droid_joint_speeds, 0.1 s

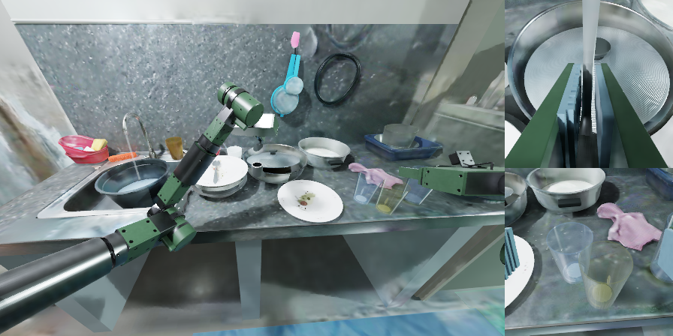R joints 164 -48 -85 -134 59 132 35, 508 -431 203, 91 0 -42, 0 -100 0, 86. L joints -155 -115 128 -80 -5 98 -35, 746 -27 206, 71 -30 -64, -32 -94 8, 9. Torso joints 567. Base. Head 0 31. Camera 134 1 445, 85 1 -52, 1 -100 -1

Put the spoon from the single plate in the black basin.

[0.00, 0.00, 0.00, 0.00, 0.00, 0.00, 0.00, 0.00, 0.00, 0.36, -0.96, -0.20, 0.76, 0.57, 0.61, 1.00, 0.000, 0.000, 0.000, 0.00, 0.00, 0.00]
